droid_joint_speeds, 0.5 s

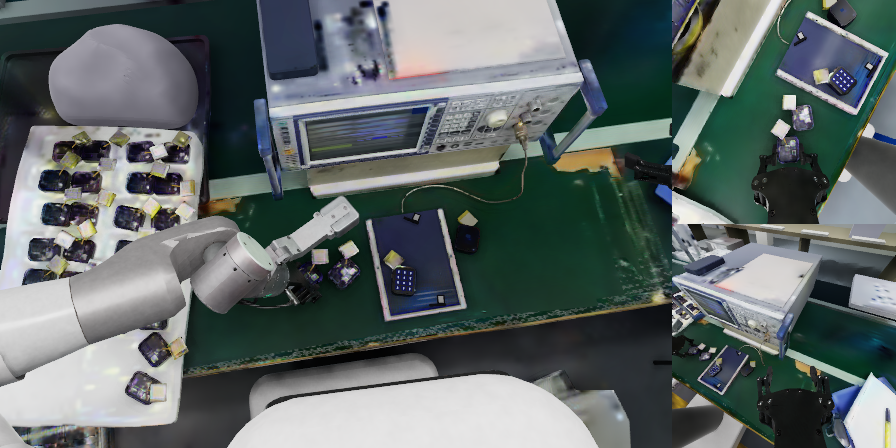R joints -21 41 54 -119 10 57 73, 362 -424 273, 74 32 -59, 42 -91 3, 70. L joints -71 44 98 -116 -93 54 26, 322 51 30, 16 -30 -94, -87 -49 1, 39. Camera 117 28 861, 33 -5 -94, -15 -99 0

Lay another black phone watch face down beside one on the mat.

[0.00, 0.00, 0.00, 0.00, 0.00, 0.00, 0.00, 0.00, -0.04, -0.02, 0.11, 0.02, 0.03, -0.08, -0.02, 0.28]
